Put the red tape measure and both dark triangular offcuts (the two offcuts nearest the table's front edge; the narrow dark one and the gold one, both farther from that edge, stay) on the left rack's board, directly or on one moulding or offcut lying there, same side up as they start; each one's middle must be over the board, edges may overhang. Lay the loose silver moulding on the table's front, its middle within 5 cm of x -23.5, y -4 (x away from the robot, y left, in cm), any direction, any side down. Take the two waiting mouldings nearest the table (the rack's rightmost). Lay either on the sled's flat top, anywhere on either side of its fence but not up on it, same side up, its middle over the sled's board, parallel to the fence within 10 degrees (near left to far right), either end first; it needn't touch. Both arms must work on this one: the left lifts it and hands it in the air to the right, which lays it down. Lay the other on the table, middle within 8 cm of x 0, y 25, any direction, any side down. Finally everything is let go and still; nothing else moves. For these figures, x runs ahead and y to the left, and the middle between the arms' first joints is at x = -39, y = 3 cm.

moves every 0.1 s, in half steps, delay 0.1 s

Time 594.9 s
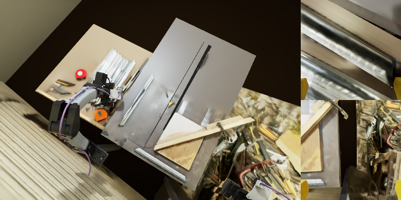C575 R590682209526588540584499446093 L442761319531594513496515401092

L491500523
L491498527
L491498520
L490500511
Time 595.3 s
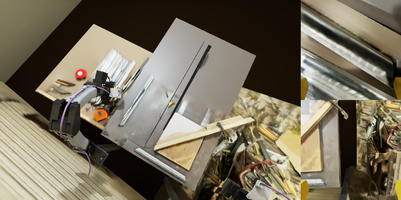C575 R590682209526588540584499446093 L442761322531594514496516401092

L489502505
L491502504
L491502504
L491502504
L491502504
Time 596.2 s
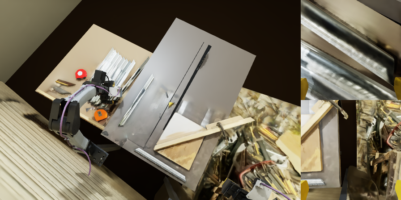C575 R590682209526588540584499446093 L441761323531594514498515401092

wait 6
L501474494509500499500
L498450489515500497500
L503434493518496495500
L506424498518490495500
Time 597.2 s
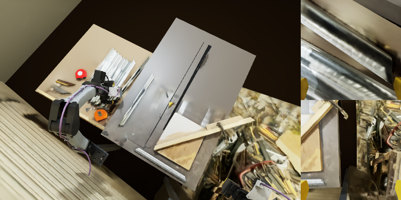C575 R590682209526588540584499446093 L441759323531593517499518402092

L512448500505476497500
L515474493490462499500
L517490494479452501500
L522490500479448504500
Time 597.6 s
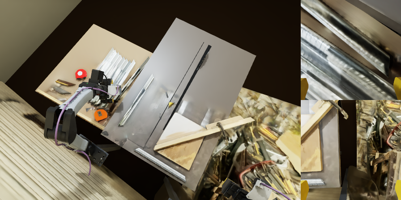C575 R590682209526588540584499446093 L442752324532592522509520402092

L519498504478446507500
L513508499475442509500
L512512497475440509460
L513510499476440511460
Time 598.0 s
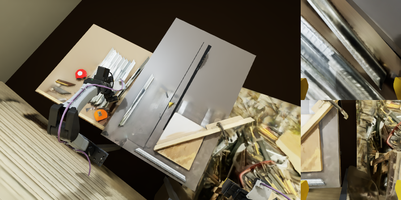C575 R590682209526588540584499446093 L448751325527595518534508406074

L514508500480440513460
L514508500481440515478
L512508497482440516487
L511508498482438516500
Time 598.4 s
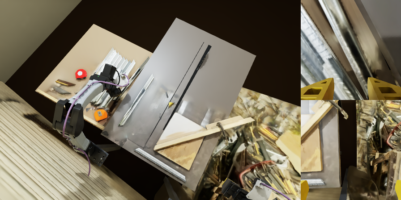C575 R590682209526588540584499446093 L452751327520597514557501418032

L509508499485438517500
L506508498488438518500
L501508494492454517500
L496512493494466516500
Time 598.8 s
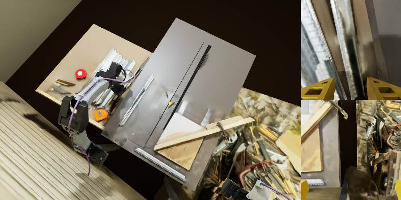C575 R590682209526588540584499446093 L455752328514598512574498433031

L494514494494476516500
L496518498495482515500
L499520498495484515500
L498516497497488514500
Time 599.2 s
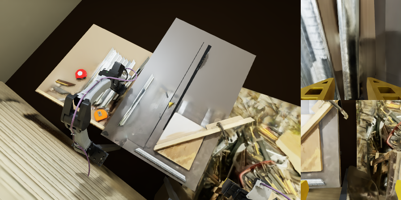C575 R590682209526588540584499446093 L456754328510599509581497442031

L496508498499492513500
L495504496502494511500
L496500498502496511500
L496502498502496511500
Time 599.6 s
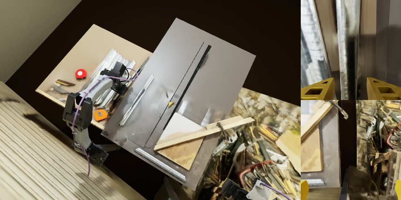C575 R590682209526588540584499446093 L456755328509599507583497444031

L496502498502498511500
L496502498503498508500
L494502499502498506500
L496500500
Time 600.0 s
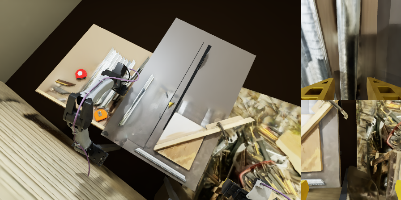C575 R590682209526588540584499446093 L456756328505600508584500445031

hold
hold
hold
hold
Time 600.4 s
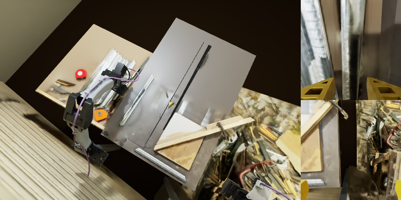C575 R590682209526588540584499446093 L455756328504600508584501446031

L502512499497502499500
L503524498494502502500
L503522498
L502522499
L503516501496502500500
L501518502
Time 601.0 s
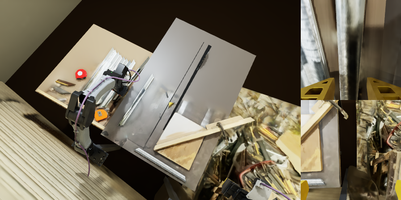C575 R590682209526588540584499446093 L455759327502600505584501446031

L501516502
L502516499496502500500
L503516501
L504520502496502500500
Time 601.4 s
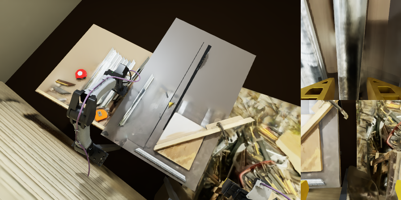C575 R590682209526588540584499446093 L455761327501600503584501446031

L502522499
L502520496
L502518492
L502518492
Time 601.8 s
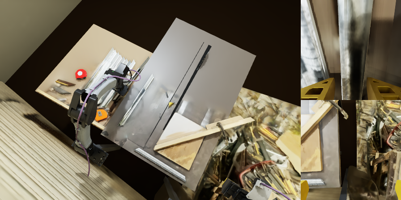C575 R590682209526588540584499446093 L455762328500600504584502446031

L502518492
L502518492494502499492
L502518492494502499492
L503514493
L505500497
L506494501
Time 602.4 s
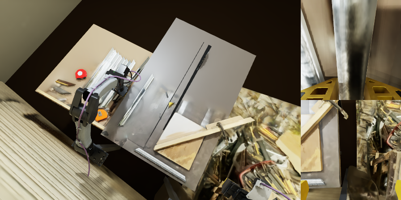C575 R590682209526588540584499446093 L454765327499600501584502446024

L506494501
L506494501
L506494501
L506494501502500496476
L504494500502500496476
L504494500502500496478
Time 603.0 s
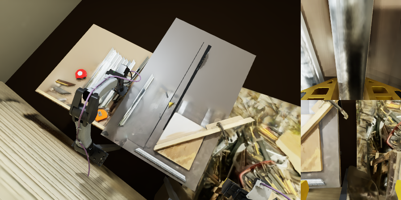C575 R590682209526588540584499446093 L454765327499600501584501445022

L504494500502500496479
L504494500501500497479
L504494500
L504494500
L504494500
L503496501
L503496501
L503496501
L501496502
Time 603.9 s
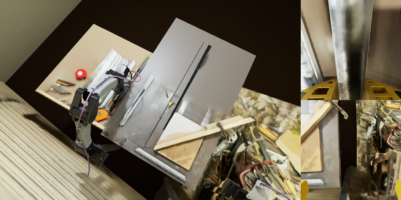C575 R590682209526588540584499446093 L455765327500600501584501445022

L501496502
L501496502
L501496502
L501496502
L501496502
L501496502
L501496502
L501496502
L501496502
L501496502
L501496502
L501496502
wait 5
L501474502507500496490
L499448503513500494490
R489512519500504507463 L499422503515502493490
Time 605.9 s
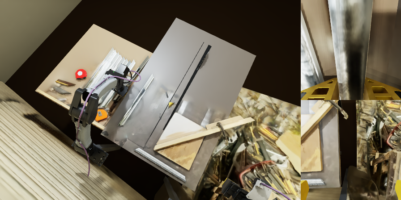C575 R590682209526588540584499446093 L455763327501600502584500445022

R476526537498510516463 L498412504511502495490
R469540556495516522481 L496420493501504502490
R467552564491524527500 L496428483491508508490
R470558567490530525500 L512446466490514511490
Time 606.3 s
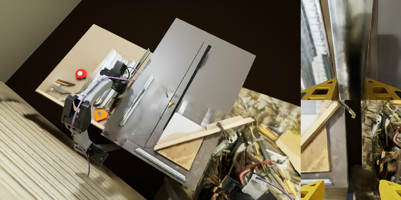C575 R584686216519590539583507444056 L457747328507599509583499445022

R471556566489534524500 L526460445492520510490
R473554565489538519500 L534480428492524510490
R476554566489540516500 L537494424495522510490
R475552568490542514500 L531508423493520512490
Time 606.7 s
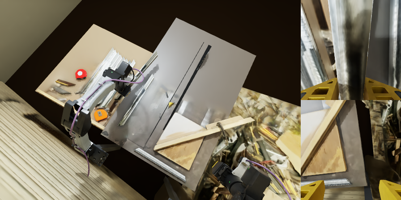C575 R578693225511594531575512435056 L465741321508599507577498436022

R475548568490542511500 L531516426494518513490
R476544570491544508500 L531514430496516512490
R478540573492546505500 L532512432498514511490
R478538573495548503500 L533510436499512510490
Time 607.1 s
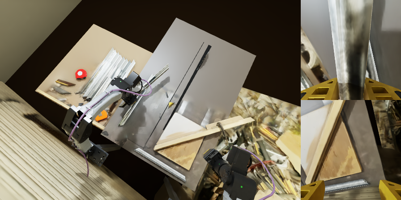C575 R570703237508597522561513422056 L474741306507600503566498425022

R478540573494548502500 L534510438500512512490
R476542573496548500500 L535512440500512512490
R476544573496550500500 L533512441500512512490
R476546573496550498500 L530512440500510512490
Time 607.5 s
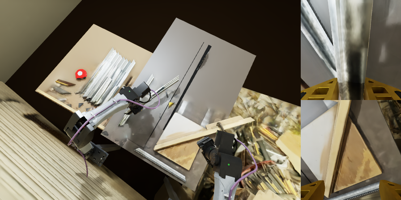C575 R564710248508598517544511411056 L484741294507600502557497418022

R477546572498552497500 L529512441500510512490
R476548570498546497500 L530514440501510513490
R475548568497540495500 L532514439501512513490
R475552568497526495500 L533514441501512513490
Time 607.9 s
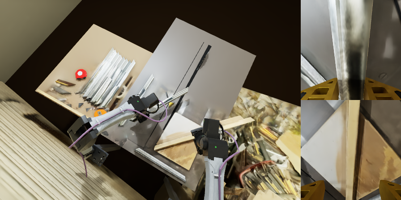C575 R559716257509599514528511404056 L491741284507600501550497413022

R475556568496512493500 L535516444503512512490
R476562563493504493500 L539516449503510512490
R477564557493500493500 L542518454503510512490
R489550538493500493500 L526524474503504515490
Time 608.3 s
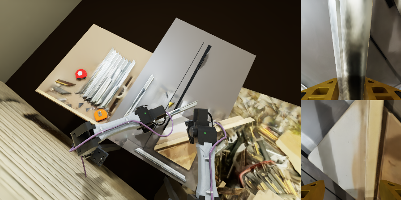C575 R554724268510599512523510403056 L498740271508600500540497408022

R492542529493498493500 L520528480504504517490
R496534524495500492500 L515528483504502517490
R495536522495498492500 L517526482503504515490
R494538516493498493500 L515526483504504514490
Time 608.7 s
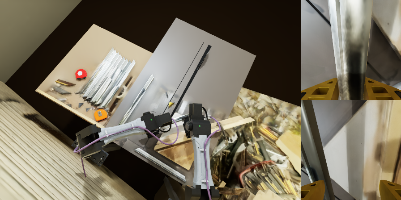C575 R551730274510599512525509404056 L504740264507600499534497406022

R498532511493500493500 L511526491504502514490
R503524505493500493500 L507528496505500516490
R507516503496502493500 L506528498505498516490
R507516500496502493500 L504528500505498516490
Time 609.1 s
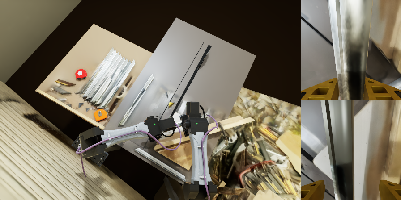C575 R550732275509599511526509404056 L507740261507600499531497405022

R507516500496502493500 L503528501504498514490
R506516498493502493500 L504528502504500514490
R506516498494502494500 L502528503504500514490
R502514496495500496500 L500528507504498514490
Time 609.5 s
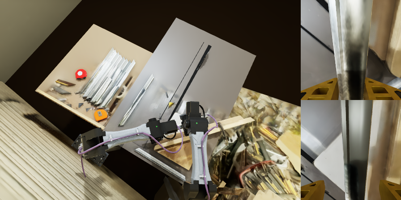C575 R550733276511599511525508404056 L508740258507600499529497404022

R502506492 L497528509504498514490
R502502492 L494528513504496514490
R500502493 L496528512504496514490
R500502493 L496530512504496514490
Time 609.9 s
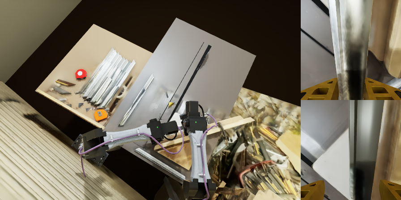C575 R551734276513599511525507403056 L509740258506600499529497404022

R500502493 L493526512506496513490
R499502491 L490518511505498508490
R500502493 L495504510505498504490
R500502493 L498498508
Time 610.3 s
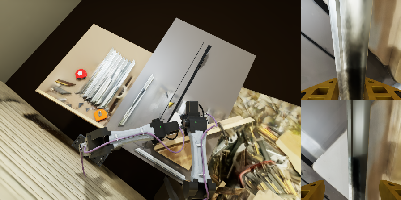C575 R551734276513599510525507403056 L508744259501600499530498405022

R498500494 L499498506
R498500494 L500500504
R500500496
hold
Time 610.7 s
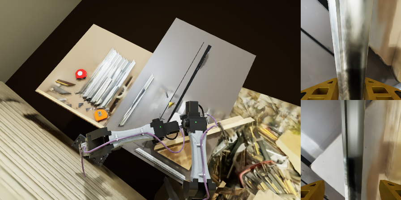C575 R551734276513599509525506403056 L508744259501600500530500405022

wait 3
R498512501497500499500
R497524502494500502500
R497524502
R498534504493500500500
R497532507493500500500
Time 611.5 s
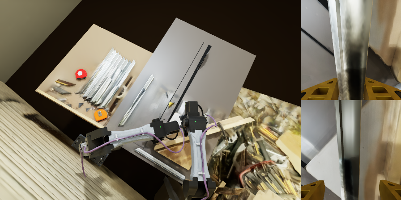C575 R551737275513599506525503403056 L508744259501600500530500405022

R495530508
R497522509
R498516511500500500500
R499516510500500500500
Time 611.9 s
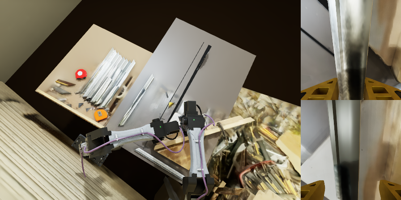C575 R550740274512599503525500403056 L508744259501600500530500405022

R499522510498500501500
R499526510497500499500
R499522510
R500514512
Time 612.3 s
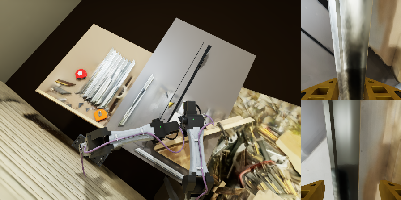C575 R550742274512599501525498403056 L508744259501600500530500405022

R499506513
R499504513
R499504513
R499504513
R499504513
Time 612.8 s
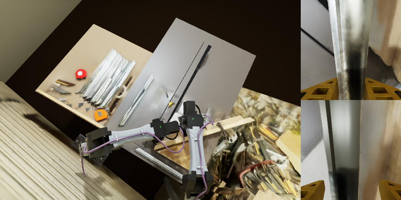C575 R550744274512599500526497403056 L508744259501600500530500405022

R500502512503500501460
R501500509503500501460
R502498506503500501463
R501498502500502500478
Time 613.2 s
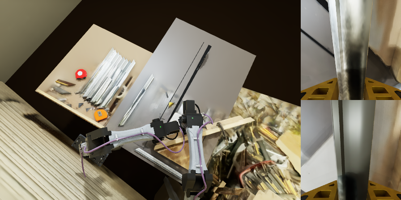C575 R550744275512599501526498403022 L508744259501600500530500405022

R501498502500502500479
R501498502500502500479
hold
hold
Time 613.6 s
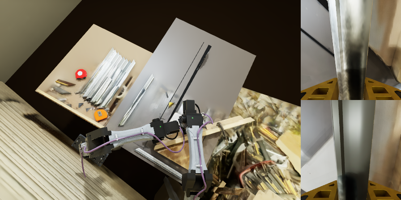C575 R550744276512599501526498403022 L508744259501600500530500405022

hold
hold
L497500499501500502524
L499500498501500502524
L499500498500500500520
